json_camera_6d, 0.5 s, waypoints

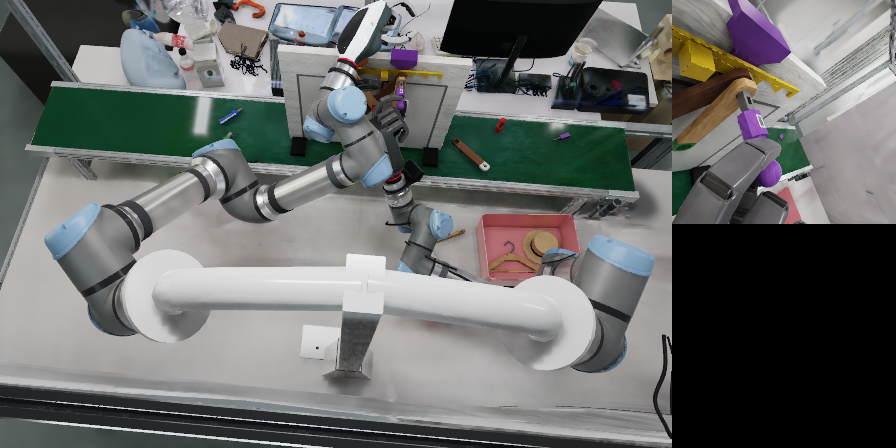R 174 -331 1278, 32 -94 13, -63 -31 -71, 13, tips -36 114 196, -34 144 197, -24 122 123, -46 121 109, -64 115 91. L 193 -494 1185, 99 -13 2, -13 -99 5, 32, tips 40 107 196, 36 153 198, 26 121 119, 47 120 105, 66 113 87. Camera 1623, 0 -40 -92
{"right": {"position": [0.174, -0.331, 1.278], "rotation": [-0.705, -0.141, 0.694, -0.634, -0.312, -0.708], "gripper": 0.013, "thumb": [-0.036, 0.114, 0.196], "index": [-0.034, 0.144, 0.197], "middle": [-0.024, 0.122, 0.123], "ring": [-0.046, 0.121, 0.109], "little": [-0.064, 0.115, 0.091]}, "left": {"position": [0.193, -0.494, 1.185], "rotation": [-0.012, 0.052, 0.999, -0.126, -0.991, 0.050], "gripper": 0.032, "thumb": [0.040, 0.107, 0.196], "index": [0.036, 0.153, 0.198], "middle": [0.026, 0.121, 0.119], "ring": [0.047, 0.120, 0.105], "little": [0.066, 0.113, 0.087]}}

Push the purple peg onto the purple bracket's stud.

{"right": {"position": [0.175, -0.342, 1.282], "rotation": [-0.697, -0.153, 0.700, -0.645, -0.293, -0.706], "gripper": 0.000, "thumb": [-0.036, 0.114, 0.196], "index": [-0.034, 0.144, 0.197], "middle": [-0.024, 0.122, 0.123], "ring": [-0.046, 0.121, 0.109], "little": [-0.064, 0.115, 0.091]}, "left": {"position": [0.193, -0.494, 1.185], "rotation": [-0.012, 0.050, 0.999, -0.127, -0.991, 0.048], "gripper": 0.037, "thumb": [0.040, 0.107, 0.196], "index": [0.036, 0.153, 0.198], "middle": [0.026, 0.121, 0.119], "ring": [0.047, 0.120, 0.105], "little": [0.066, 0.113, 0.087]}}
